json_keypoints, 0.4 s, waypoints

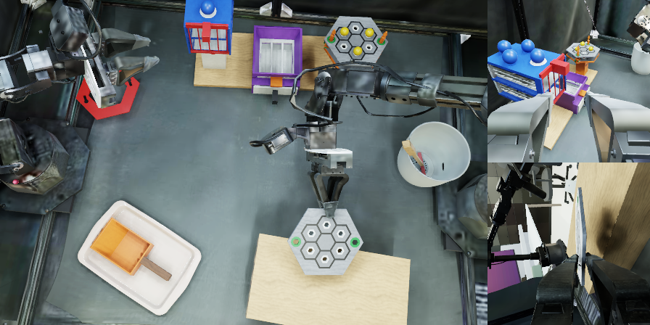R -68 -116 173, -93 -7 -37, 36 12 -93, 4. L 151 214 270, 49 -83 -27, -86 -51 0, 29. Camera -225 24 916, 29 2 -96, 10 -99 1
{"right": {"points": [43.6, -108.5, 216.9, -72.1, -117.8, 184.2, -63.5, -115.0, 162.0]}, "left": {"points": [92.5, 313.3, 302.5, 129.6, 201.1, 270.0, 172.3, 226.1, 270.0]}}

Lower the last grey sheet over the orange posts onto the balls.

{"right": {"points": [34.5, -109.3, 309.3, -51.3, -119.3, 225.4, -36.8, -114.6, 212.4]}, "left": {"points": [92.7, 313.3, 302.6, 129.6, 201.0, 270.2, 172.6, 226.2, 270.2]}}
